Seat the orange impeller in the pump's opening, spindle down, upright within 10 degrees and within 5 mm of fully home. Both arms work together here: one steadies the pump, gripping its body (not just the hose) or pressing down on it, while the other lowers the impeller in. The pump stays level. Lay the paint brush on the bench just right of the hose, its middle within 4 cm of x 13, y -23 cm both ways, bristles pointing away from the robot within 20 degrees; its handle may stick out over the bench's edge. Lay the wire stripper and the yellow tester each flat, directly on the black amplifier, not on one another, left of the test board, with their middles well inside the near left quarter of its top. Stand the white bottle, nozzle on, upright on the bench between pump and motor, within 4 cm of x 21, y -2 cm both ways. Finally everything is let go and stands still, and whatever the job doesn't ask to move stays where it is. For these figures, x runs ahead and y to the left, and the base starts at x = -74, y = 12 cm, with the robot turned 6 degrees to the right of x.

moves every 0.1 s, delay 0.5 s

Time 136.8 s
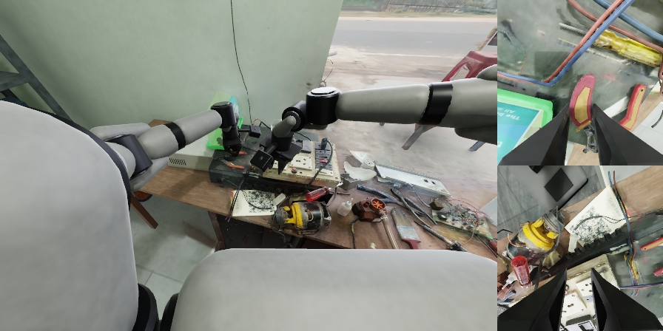C546 R520599338496600495424500564032e592520289 L486619380510599508512507401029e444548298

L500499500500500500514
L500499500500500500512
L500499500500500500508
hold
hold
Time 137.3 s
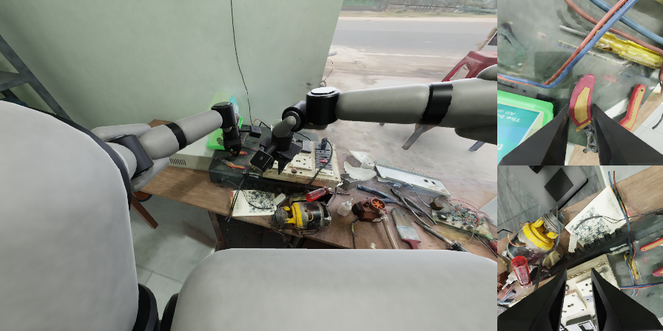C546 R520599338496600495424500564032e592520289 L486619381510599508511507401029e444548299

hold
L500498499
L500497499
L500490498
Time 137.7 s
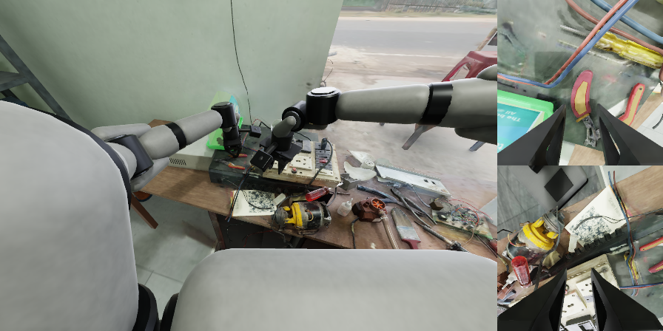C546 R520599338496600495424500564032e592520289 L486619381510599508511507401039e444548299

L498484496
L498471489498500500500
L494464483495498501500
L493463480494497501500
L493465479495498501500
L494475482496499501500
L495484487496498501500
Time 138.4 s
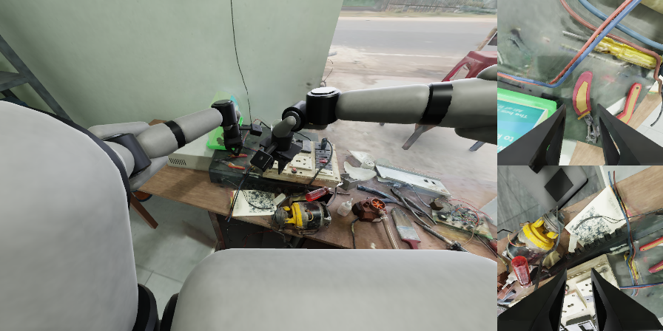C546 R520599338496600495424500564032e592520289 L487616380510599509510508401039e443546298

L497493491497498501500
L499497493
L499498495
L498499496
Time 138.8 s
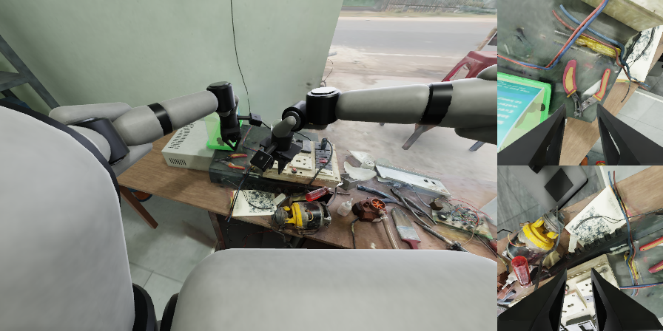C546 R520599338496600495424500564032e592520289 L485602374509599505512504401039e439538296

L499499496
L499499496
L499499496
L500498498
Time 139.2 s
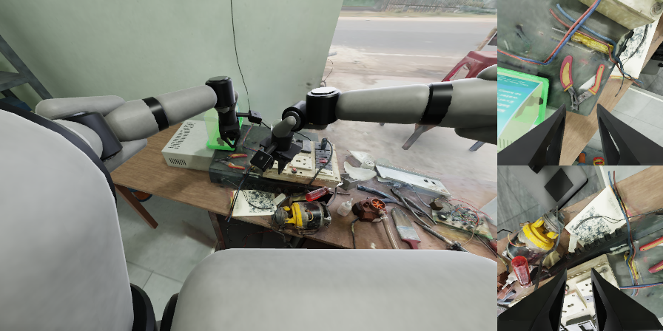C546 R520599338496600495424500564032e592520289 L484600372508600504513503401039e438536296

L500499499
hold
hold
hold
hold
